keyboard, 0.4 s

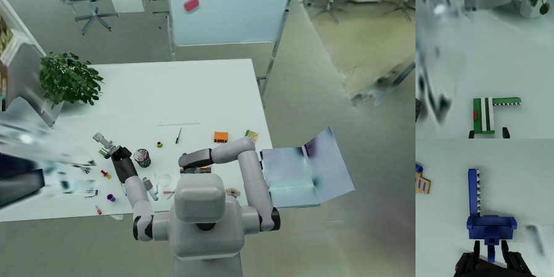R -31 1315 498, 26 96 5, -95 26 -19, 34. L -626 1288 675, -60 70 38, 54 0 84, 47. Camera 1345, 0 86 52, 100 0 0

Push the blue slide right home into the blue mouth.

R> d2 f6 x1 L> x1
